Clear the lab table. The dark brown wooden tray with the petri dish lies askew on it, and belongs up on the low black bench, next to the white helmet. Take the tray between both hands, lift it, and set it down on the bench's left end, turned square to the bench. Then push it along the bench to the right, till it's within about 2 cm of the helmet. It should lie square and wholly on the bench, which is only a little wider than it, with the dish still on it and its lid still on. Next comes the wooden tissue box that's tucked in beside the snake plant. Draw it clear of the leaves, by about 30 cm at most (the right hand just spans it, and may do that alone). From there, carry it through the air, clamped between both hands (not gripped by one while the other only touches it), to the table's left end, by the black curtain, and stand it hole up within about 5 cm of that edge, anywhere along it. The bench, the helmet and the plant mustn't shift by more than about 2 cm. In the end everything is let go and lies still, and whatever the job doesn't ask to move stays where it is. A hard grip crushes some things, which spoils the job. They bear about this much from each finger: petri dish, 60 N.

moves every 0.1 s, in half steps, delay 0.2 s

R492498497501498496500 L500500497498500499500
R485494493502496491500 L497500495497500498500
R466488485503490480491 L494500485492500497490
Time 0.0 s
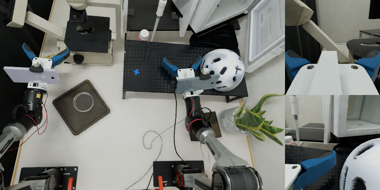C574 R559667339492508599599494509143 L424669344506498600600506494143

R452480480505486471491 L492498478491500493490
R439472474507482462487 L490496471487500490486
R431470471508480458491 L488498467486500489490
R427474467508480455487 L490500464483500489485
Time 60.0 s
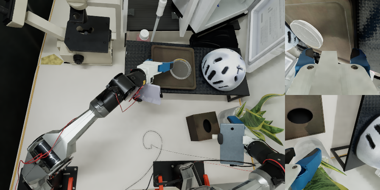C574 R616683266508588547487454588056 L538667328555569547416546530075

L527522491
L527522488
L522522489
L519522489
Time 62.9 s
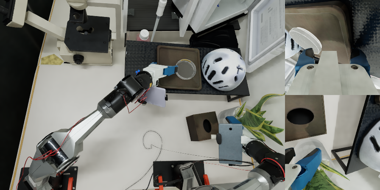C574 R616689267506588547486454588056 L542668325555571544416546531072

R488558511499498504500 L457488435468484492494
R479548507498502506500 L452500431463480491491
R472538500497504508500 L447502432463478491494
R453526491494508511500 L441506435463476491492
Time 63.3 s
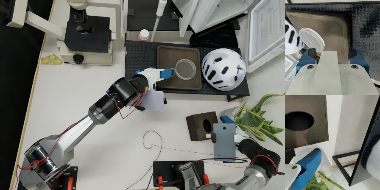C574 R615697268505588546486455588056 L537665316555574538417553517060

R436518485493512515500 L439508439463476491494
R421512478491514518500 L438512443465476490491
R412512473487516520500 L434518448466474491493
R400512471484516523500 L432522454466472491491
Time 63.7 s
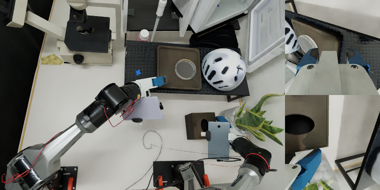C574 R609699267504590544493456590056 L529666304555578530419559496050

R391514470483516528500 L431526458466472491493
R416514474487512523500 L449518474477480494500
R415514475487510523500 L453522475477480494494
R409514476486510524500 L453528473475478493494
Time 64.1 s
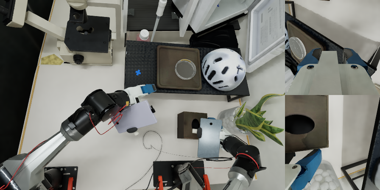C574 R597700265500592538505462592056 L520669296556580524424560476040

R423514477487508523500 L461522479479482494500
R418514478484508526500 L462524480478480493494
R408512481485508529500 L459528480476476491494
R423510482487506523500 L467522487482480493500
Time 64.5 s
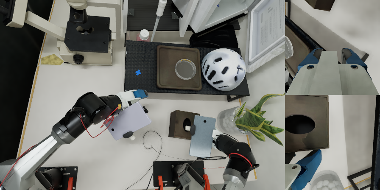C574 R587700264494594535513466593056 L515674291556581519428558462032

R418510484487506526500 L468530485481480492493
R410512485486504527500 L470538484477478490494
R426512484487504523500 L474530487481480492500
R417512485486504527500 L477534487479478494494
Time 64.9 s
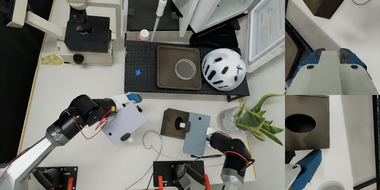C574 R576701264485594531520472594056 L511680286557581515435555448024

R408512488484504530500 L477540487476476491494
R420510488487504526500 L480532489481482492500
R418510488486506527500 L483540489478480493493
R413512490486506530500 L484548488475478493494
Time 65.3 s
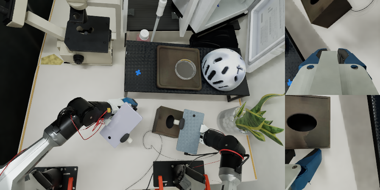C574 R565701265475593528524478594056 L508686282558581510442550435019

R411512493486508530500 L488562486471476492493
R418512494488508528500 L492564488471476495495
R435510495490508523500 L495556493475480496500
R451508494492508517500 L495548496480484497500
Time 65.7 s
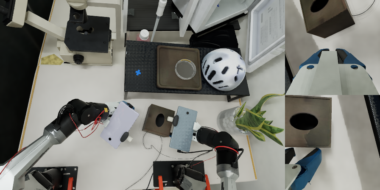C574 R554702265464590525529486595056 L508694279561579505452542423007

R459508493492506514500 L497540498483486496500
R466508491493506512500 L497536498486488499500
R469508491493506512500 L494532498487490500500
R473508489491504511500 L493528499490492500500
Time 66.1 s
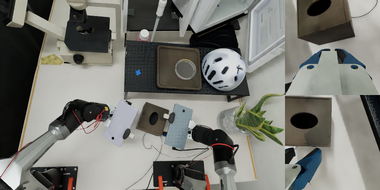C574 R548703266459588524533490594056 L509700277562578502458535416006

R476506488493504509500 L493522499492494501500
R479506488494504508500 L493522499492494501494
R479506488494504508500 L493522499492494501494
R477506490494504508500 L494524501490494500500
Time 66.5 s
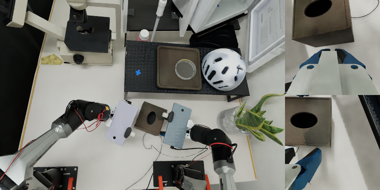C574 R546703266458587524535491593056 L509703277562578501461532414000

R480506489494502508500 L492522501493494499500
R483506489495502506500 L492516501494496501500
R487506487493502505500 L492510501
R487506487493500505500 L490508503
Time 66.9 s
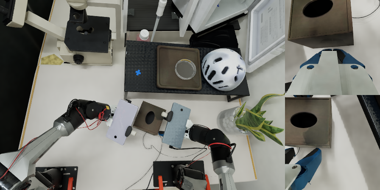C574 R545703266457587524536492593056 L509705277563578500463530412000

R489506488493500505500 L490508503
R490506487493500505500 L490506503
R490506490 L493506499
R493504492 L494504498
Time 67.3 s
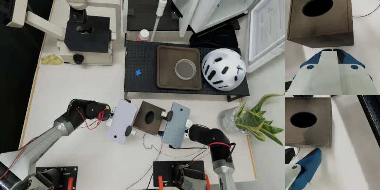C574 R544703266456587523536493593056 L509706277563578500464529412000

R497502495 L497504498
R498500496 L498504496
R498500496 L498502496
R498500496
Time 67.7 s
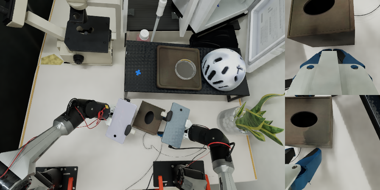C574 R544704265455587523537495593056 L509706277563578500464529411000

hold
hold
hold
hold
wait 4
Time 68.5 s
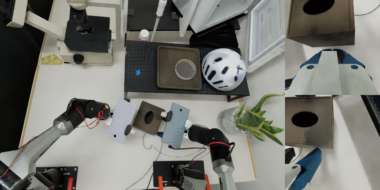C574 R543704265455587522537495593056 L508706277562578500464529411000

L504500501
L510500503
R500500500 L519500508
R499500502500502503500 L527498511
R499500502 L525496507
R497500500 L525494504
R496500502 L524494502502500501500
L523496500
